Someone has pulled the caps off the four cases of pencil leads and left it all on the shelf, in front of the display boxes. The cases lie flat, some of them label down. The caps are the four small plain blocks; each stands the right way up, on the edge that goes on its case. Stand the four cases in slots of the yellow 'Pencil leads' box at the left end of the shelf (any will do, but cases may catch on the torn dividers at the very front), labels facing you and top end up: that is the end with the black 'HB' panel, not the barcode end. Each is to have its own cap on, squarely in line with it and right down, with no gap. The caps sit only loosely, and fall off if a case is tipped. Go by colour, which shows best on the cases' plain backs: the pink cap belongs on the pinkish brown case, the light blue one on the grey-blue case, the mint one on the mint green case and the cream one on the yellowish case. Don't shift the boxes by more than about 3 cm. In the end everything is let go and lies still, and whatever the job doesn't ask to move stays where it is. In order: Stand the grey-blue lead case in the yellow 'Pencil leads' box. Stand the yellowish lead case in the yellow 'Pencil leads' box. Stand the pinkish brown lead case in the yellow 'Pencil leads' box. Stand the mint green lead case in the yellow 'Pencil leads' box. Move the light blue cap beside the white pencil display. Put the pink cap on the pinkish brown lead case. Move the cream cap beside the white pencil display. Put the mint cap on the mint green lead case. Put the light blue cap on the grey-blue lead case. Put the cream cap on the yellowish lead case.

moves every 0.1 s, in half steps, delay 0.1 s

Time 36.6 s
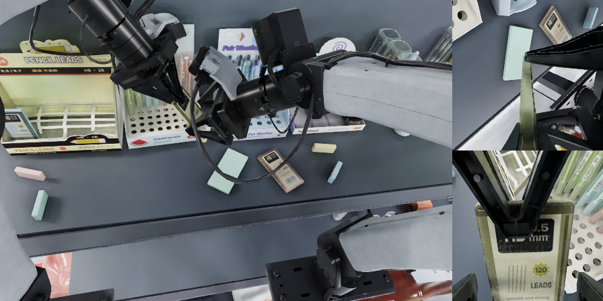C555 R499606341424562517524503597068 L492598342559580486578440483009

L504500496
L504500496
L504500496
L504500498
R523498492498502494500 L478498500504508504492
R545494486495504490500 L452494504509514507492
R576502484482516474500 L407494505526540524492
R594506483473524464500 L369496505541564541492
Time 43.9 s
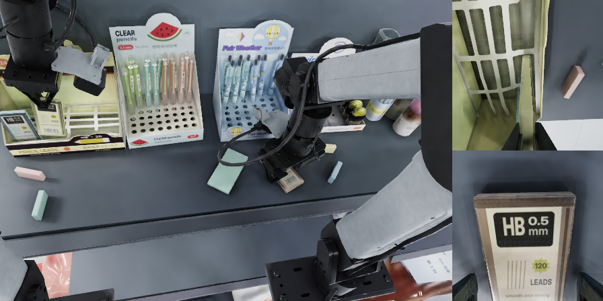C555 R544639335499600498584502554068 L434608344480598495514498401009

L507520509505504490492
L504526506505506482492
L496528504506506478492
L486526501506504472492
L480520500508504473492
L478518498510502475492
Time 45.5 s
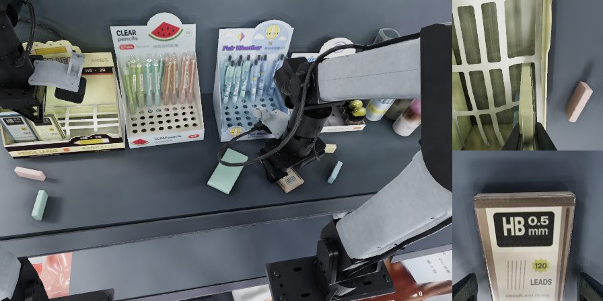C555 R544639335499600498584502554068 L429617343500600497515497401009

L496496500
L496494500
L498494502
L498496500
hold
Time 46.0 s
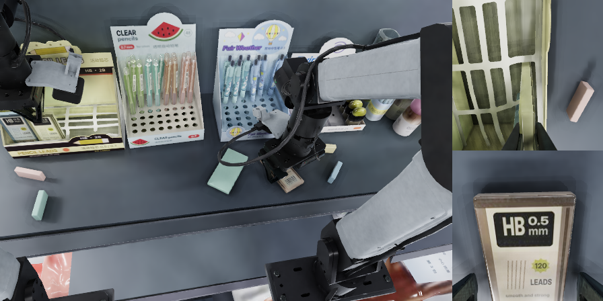C555 R544639335499600498584502554068 L428616343501600499514499401009

hold
hold
R500500500500500500485 L498500500498500500514
R500500500500500500485
R500500500500500500476
R500500500500500500484 L500500500498500500492
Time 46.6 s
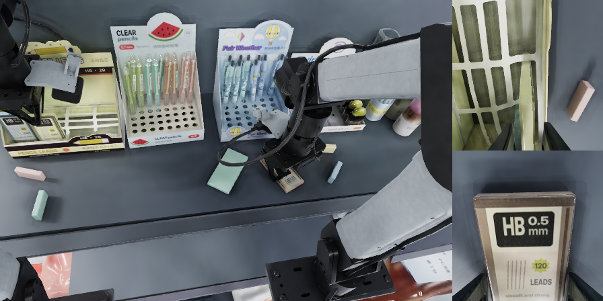C555 R544639335499600498584502554050 L428616343501600499515499401021

R501478490496498502490 L502500500498500500508
R502458480490498501491 L502500500500500500512
R483412491497494510491 L502494498498500500509
R461370511508488521490 L502490498
R432376519523480538490 L506470495496490498500
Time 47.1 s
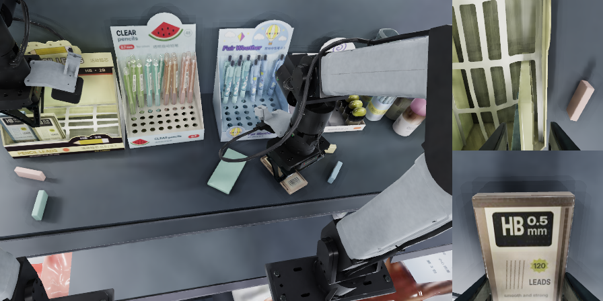C555 R544633333498600495584504553047 L428616342501600499515499401029

R417408507528476550490 L510454495496482494500
R409450487528470554490 L546446496491458483500
R403468486532468557490 L583446493486436475500
R398470498539468559490 L629458488473418466516
R393462513547470560490 L662472483461410459516
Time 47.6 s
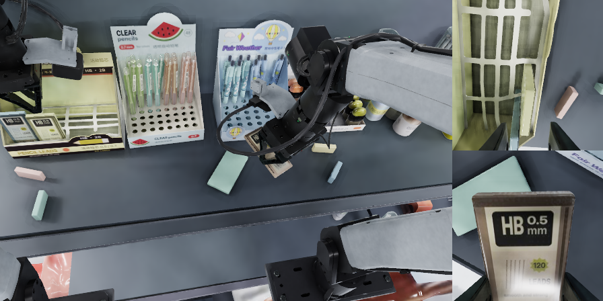C555 R533621333473596509575515564047 L434606344507600499533497406033

R390456523555472561490 L672482482451408458509
R389450527559474561490 L670488480445408459500
R391446529561476561490 L656488482446416468500
R393440532563478559490 L644486486448424472500
R397438528564480557490 L617488489454440478500
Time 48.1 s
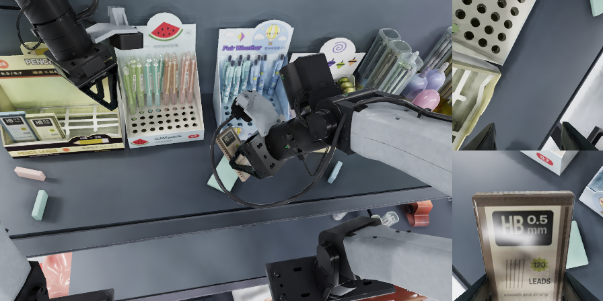C555 R518621331445579525560517578047 L464602342532594485567467434045

R402434524564480555490 L597494494461452483500
R414434521556482549490 L571498494469466487500
R422432522551484544490 L551502494477476492500
R436434521541488537490 L532502497484486495500
R449442516534490531490 L520504500488492497500
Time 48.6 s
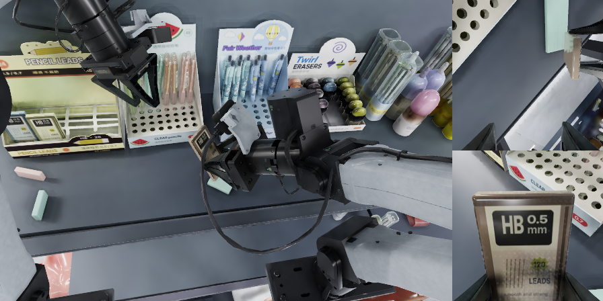C555 R506622331427559535548508587047 L479600341543588479577452457045

R463444513526492526490 L514506501492494497500
R471448514522494522490 L512506501492496497500
R477454510517496517490 L512508499494498498500
R479460506513496515490 L512508499494498498500
R482464505511496513490 L510506499
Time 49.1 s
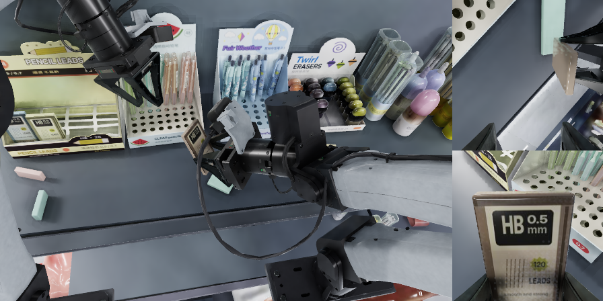C555 R503620332423551538547504588047 L480600341544587478577451460045

R482464503511496513490 L506504500
R486468503511496511490
R490474503509496509490
R494482502505498506490
R496490500
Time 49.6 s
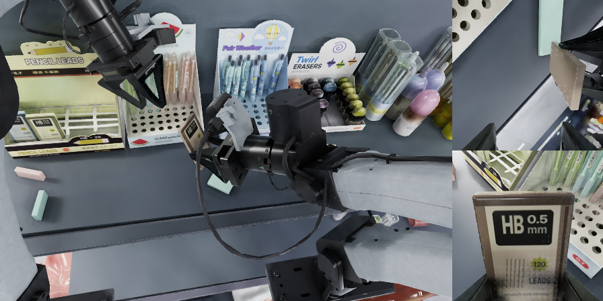C555 R501616332420545539545503589047 L481600341545586476577449462045

hold
hold
hold
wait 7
L512498495500494506500
L527494490499490514500
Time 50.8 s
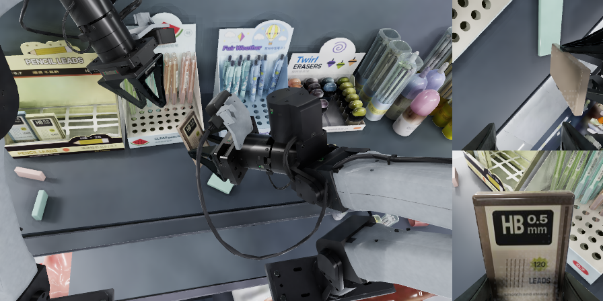C555 R501615332419544539545502589047 L481600341545586476577449462045

L550488482505494514500
L564480479513498515500
L555484484517500509500
L541494489517500507500
L523514494514498505500
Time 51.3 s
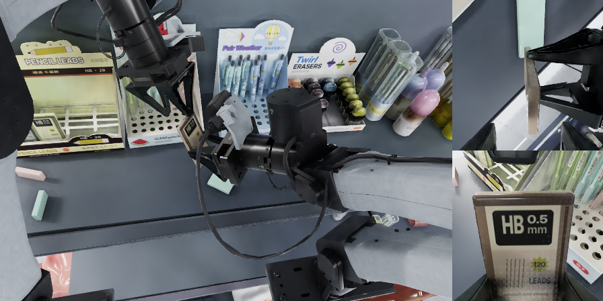C555 R501615332419544539545502589047 L493599336540588476580454461045

L510532497510496505500
L506534500510498505495
L506526502512500503495
L504510506514500501500
L500502506512500501500
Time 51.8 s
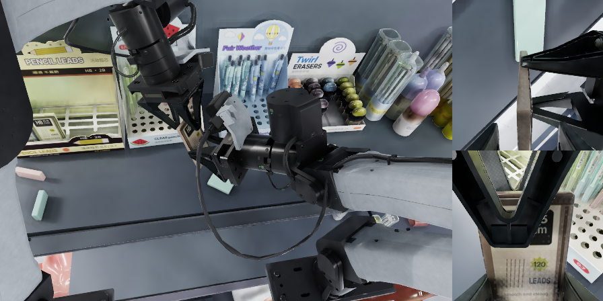C555 R501615332419544539545503589047 L496605334538589475581455462041

L497496508512500501500
L496494506512500501500
L496494504512500501500
L496494504510500501500
L496494504508500501500
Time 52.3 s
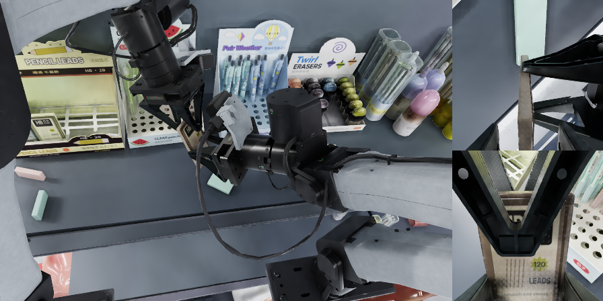C555 R501615332419544539545503589047 L496605334538590477581456462041

L498498504
hold
hold
hold
hold
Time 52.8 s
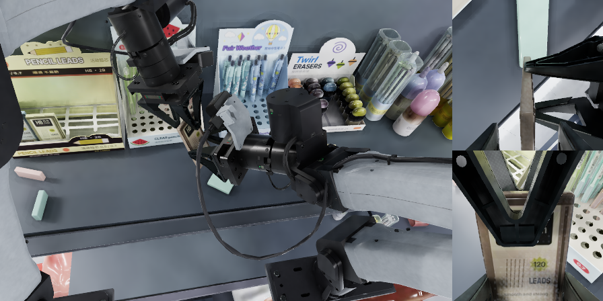C555 R501615332419544539545503589047 L496605335538590480581457460041

hold
L500500498500500500477
L500500498500500500477
L500498498500500500488
hold
hold
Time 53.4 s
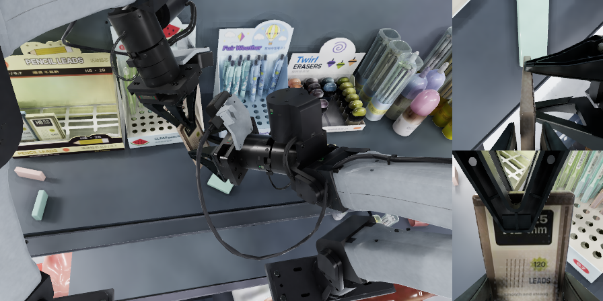C555 R501615332419544539545503589047 L496605335538590480581457460019

hold
L500498500500500500481
L500498500500500500481
L502498500500500500492
L500498500500500500492
L500498500500500500492
R500500502500500500522
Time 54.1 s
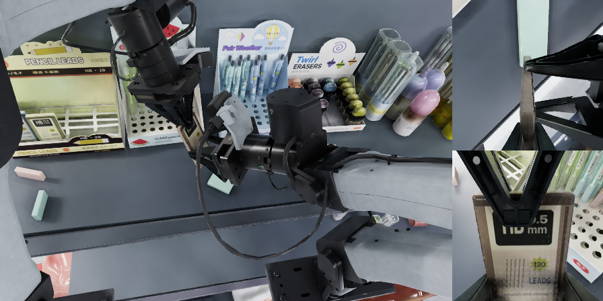C555 R501615332419544539545503589047 L496605335538590480581457460009

R500500502500500500522
R500500500500500500515
hold
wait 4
R525504490511492487500 L477490510504508504492
R550506480522486474500 L452482518505514506492
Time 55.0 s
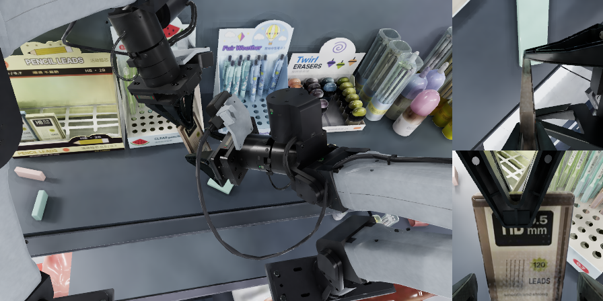C555 R501615332419544539545502590068 L496605335538591480581457460009

R556506482532474450500 L410476525518544520492
R551516486534464430500 L374482526527570534492
R535526489531448412500 L358490517528590546492
R533532493532440404500 L359494509524602554492
R535540491528432402500 L363490505518602556492
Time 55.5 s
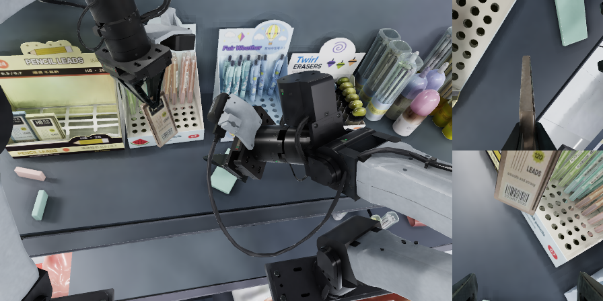C555 R507612333429559538526471592068 L479599340520597488570477432009

R537542487524426402500 L367484505514600555492
R539534485520418405500 L381480506510588549492
R539528487516412407500 L395480508507576543492
R539528485507408412500 L412498519502554530492
R539526483501408416500 L421520530498536522492
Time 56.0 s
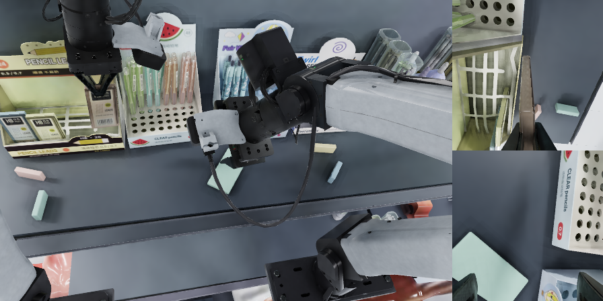C555 R510617335457587523464460584068 L459595342487599497529501404009

R539524483492412425500 L437540535497520514492
R537520483485418433500 L451554536497512510492
R534516483482432444500 L468562525496508506492
R530512478482444452500 L476566518496504504492
R528508476483460465500 L481562511
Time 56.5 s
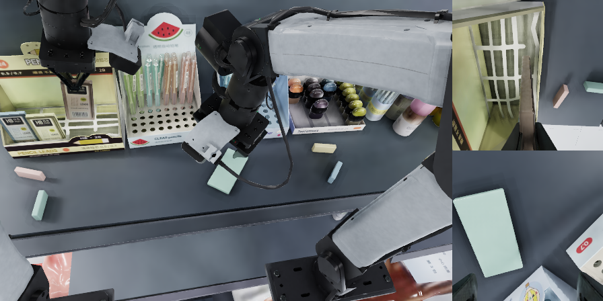C555 R512620337486599509419484556068 L449598345481598500519504402009

R524504478484470473500 L481556509
R524502478485482481500 L485540509
R520502480487488485500 L487528509
R518502479489492487500 L491520507
R516502481489492489500 L492520505
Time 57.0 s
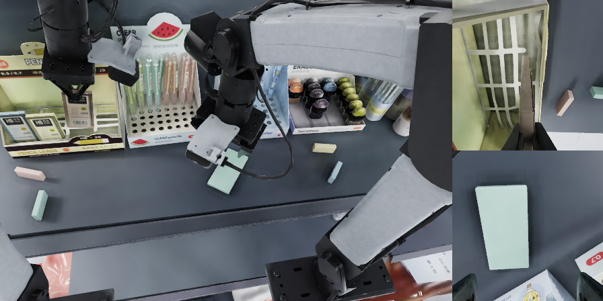C555 R513620336495600504411494545068 L448603346481598500518503402009

R513500483491494491500 L492520501
R513500485491496491500 L490520501
R511500487493498493500 L492516499
R507500493496498496500 L494512502
R504502494 L498510502
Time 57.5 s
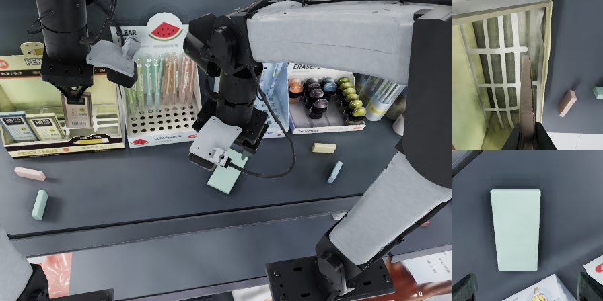C555 R514620335499600500410499543068 L447605346480598500518504402009

L500508500
L500508500
L500506498
hold
hold
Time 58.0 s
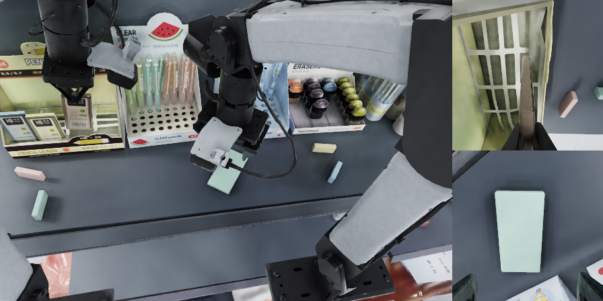C555 R515620334500600500409500542068 L446606346480598499518503402009

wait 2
R498518502502502502500 L496502500
R498534504504504504500 L492504501498500502492
R502554502504506504500 L492506501
R502564504504508504500 L494506502
R499560508504506504500 L498504502498500500492
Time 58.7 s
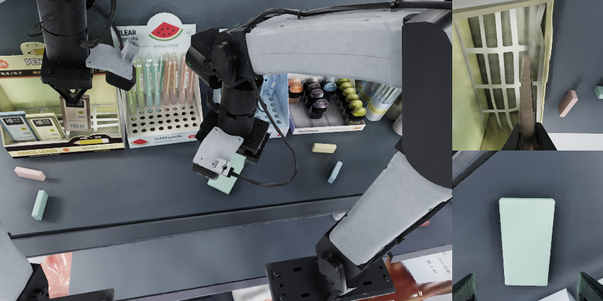C555 R516626333501600499409501542068 L445607346479598498518502402009

R495556512504506504500 L500504500496500500492
R493548513504506504500 L500510500
R493544511502506502500 L500514500494500500492
R495534512502506502500 L506508500
R495526510502506502500 L510504501
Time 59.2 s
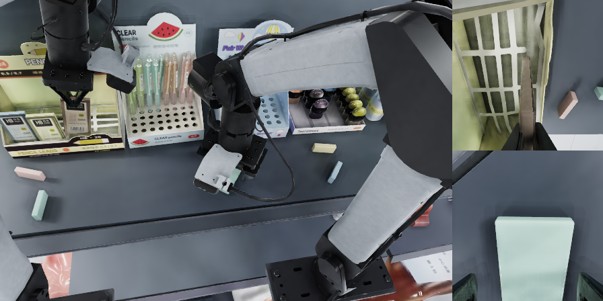C555 R516636332501600499409501542068 L445609346479598495518499402009

R497516508502506502500 L512498501500502500492
R500510506502506502500 L514496503
R500508506 L512496503
R502508504 L512496503
R502508504 L510496503
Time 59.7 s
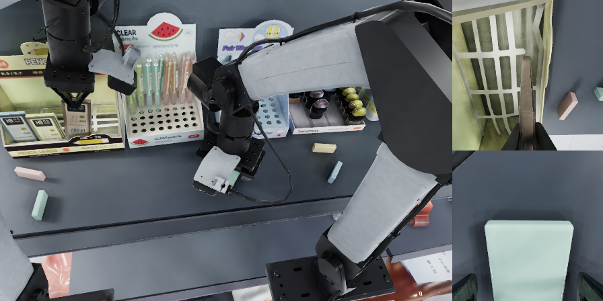C555 R516637333500600500410500543068 L445609346479598495518498402009

R502508504 L510496503
R502506502 L508496503
R500504500 L506496502
L502494502
L502494500
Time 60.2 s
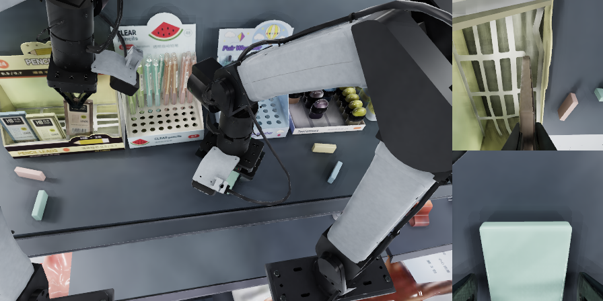C555 R516638333500600500410500544068 L446609347478597495517499402009

L502496498
hold
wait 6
L508500503
L513500507500498496492
L509502507
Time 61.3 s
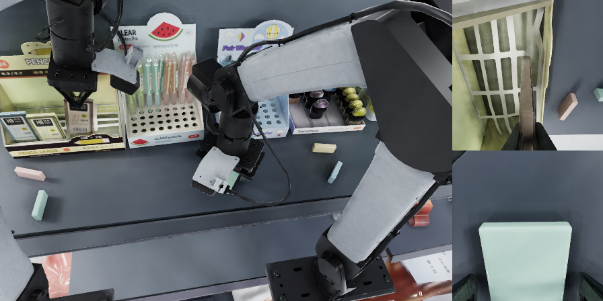C555 R516638333500600500410499544068 L447609347478597495517499402009

L503508508
L501516508500500496492
L503522508500502494492
L497526508503504488492
L493530509504504480492
L485530509506504474492
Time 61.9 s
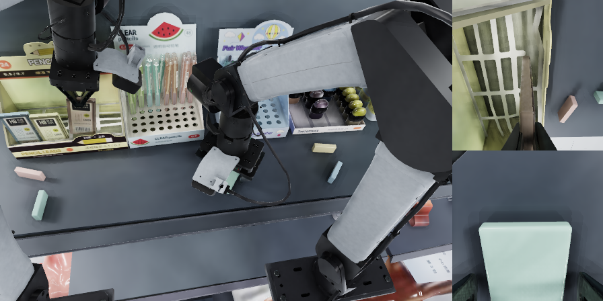C555 R516638333500600500410499544068 L447610347480598495517498402009

L481520513510502471492
L477516510512502475492
L475510510512500479492
L481508509511502487492
L486510505509502491492
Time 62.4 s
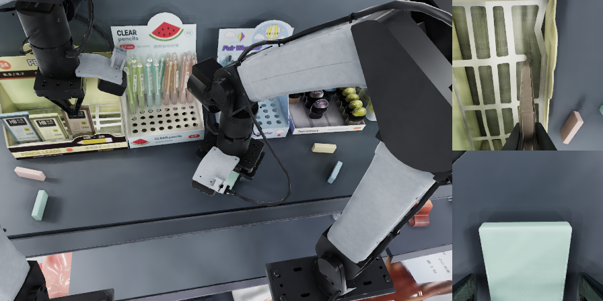C555 R516638333500600500410499544068 L443615347496600495519496402009

L490510503506502496492
L492506501506502498492
L492500503508502499492
L492500503506502498492
L492498503506500498492
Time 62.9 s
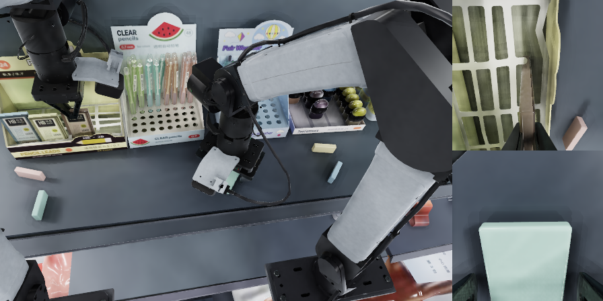C555 R516638333500600500410499544068 L443617347498600495518496402009

L492498503506500500492
L492496503506500500492
L492496503
L494498504
L494498504
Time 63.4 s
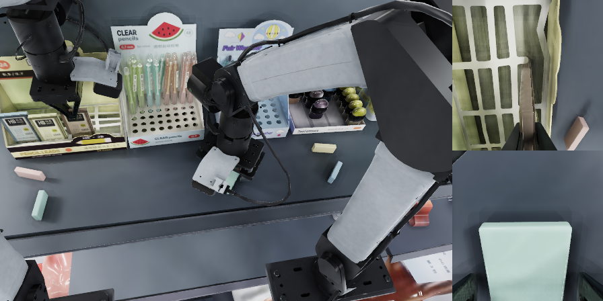C555 R516638333500600500410499544068 L442617347499600497518497402009

hold
hold
hold
hold
R500500500500500500485 L498500500500500502514
R500500500500500500485
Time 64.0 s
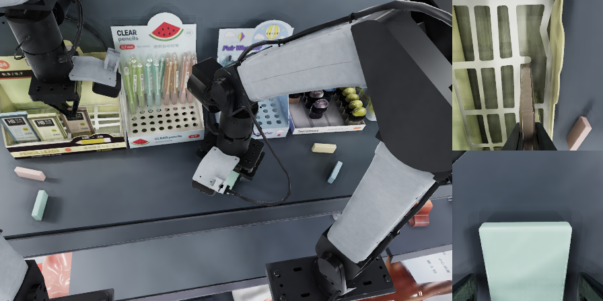C555 R516638333500600500410499544065 L442617347499600498518498402009

R500500500500500500476
R500500500500500500484 L500498500500500500492
R505480492496500498490 L502498500500500498508
R509460485492500495491 L502498500500500498512
R491416483487506507491 L502494498500500498509
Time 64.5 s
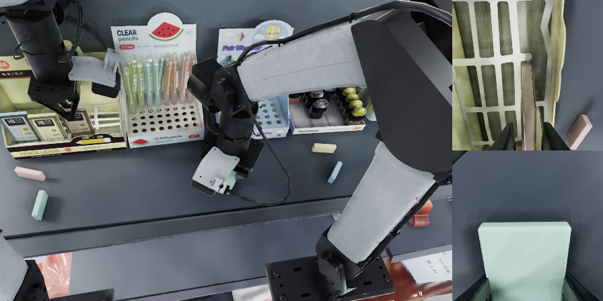C555 R516638332500600499410501544047 L441617347498600498518499402025

R469374489488512521490 L504490496
R452372498487526539490 L512472497498492496500
R452390498480540549490 L520456498499484492500
R461428489466548551490 L539446495502458480500
R457446490460550553490 L555446488503434468500
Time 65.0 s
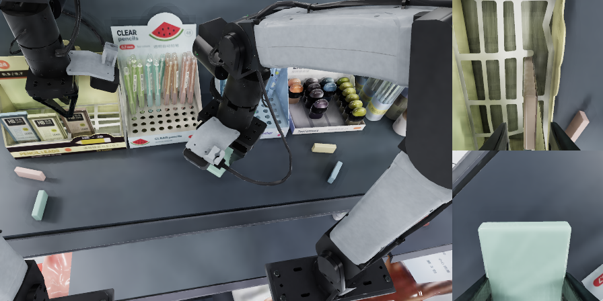C555 R511622332484598491417491556047 L442613348499600499523500403029

R448446496459548555490 L575462466500410456500
R442444499459548557490 L588474455496394448500
R444446503457546555490 L595488445489386441516
R445450508455544555490 L598494452485382439516
R451460508456538549490 L599492462479382434509
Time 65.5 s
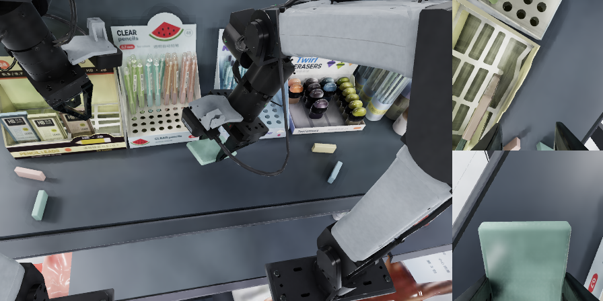C555 R506616332452585477442490581047 L452606340520598506569490429041

R455468506458532543490 L599490466475382432500
R463474505465526535490 L597490468471388431500
R469476508472520530490 L595490468469396433500
R477480508480516522490 L586490473469410437500
R481484509486512519490 L576490478471422441500
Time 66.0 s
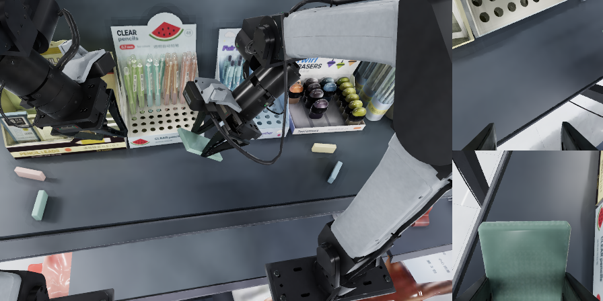C555 R501613332433568470459501591047 L468606328546588515589455490045

R485486507493508513490 L563492485476440450500
R489486507497504512490 L555494488481454458500
R491488507499502510490 L543494495486470469500
R491488507501502508490 L534494501492480475500
R491490507501502508490 L524496506497488484500
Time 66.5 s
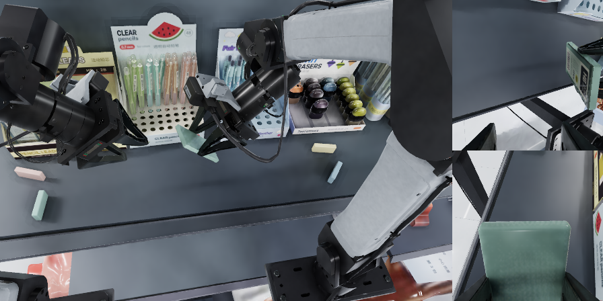C555 R500613332429564469462504593047 L476606323559578522574437525045

R494490505502502506490 L520498506499494488500
R496492504 L516498505501498492500
R498494502 L513498507500502494500
R500496502 L514498505500502494500
L514498505500502494500
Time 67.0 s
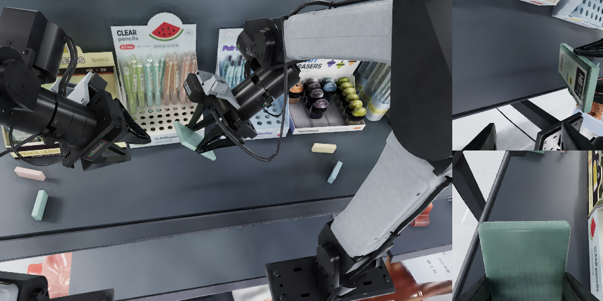C555 R499612333427562469463503593047 L477605323560576524570435529045

L512500503
L506502502
L504504500
L502504500
L500504500
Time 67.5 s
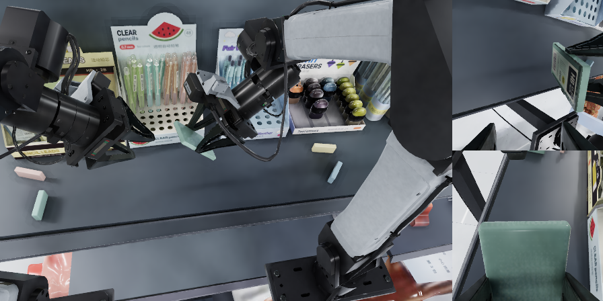C555 R499612333427561469463503593047 L479605324562574525569433528045

hold
hold
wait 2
L507496509496496506500
L519492518491490509500
L540476531493492511500
